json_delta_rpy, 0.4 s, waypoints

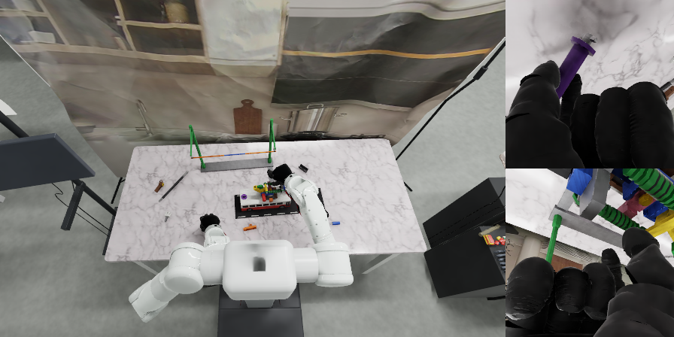R 471 -76 199, -3 52 -85, -99 -11 -3, 20, tips 5 -147 196, -6 -162 186, -12 -132 120, 20 -127 119, 24 -145 107. L 295 221 55, 13 -18 -97, 78 62 -1, 12, tips -6 147 204, -3 161 189, -15 134 118, 3 130 110, 11 131 104. Camera -185 2 1382, 52 1 -85, -2 -100 -2

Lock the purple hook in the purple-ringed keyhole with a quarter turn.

{"right": {"position": {"x": -6.0, "y": 6.2, "z": 2.3}, "rotation": {"roll": 0.1, "pitch": 0.0, "yaw": 2.2}, "grip": 0.28, "thumb": {"thumb_x": -1.3, "thumb_y": 1.4, "thumb_z": 0.9}, "index": {"index_x": -0.6, "index_y": -1.4, "index_z": 0.9}, "ring": {"ring_x": 0.1, "ring_y": 0.0, "ring_z": 0.1}}, "left": {"position": {"x": 6.5, "y": -4.5, "z": 9.9}, "rotation": {"roll": -2.1, "pitch": -1.6, "yaw": -0.9}, "grip": 0.00, "ring": {"ring_x": -0.1, "ring_y": 0.0, "ring_z": -0.1}}}
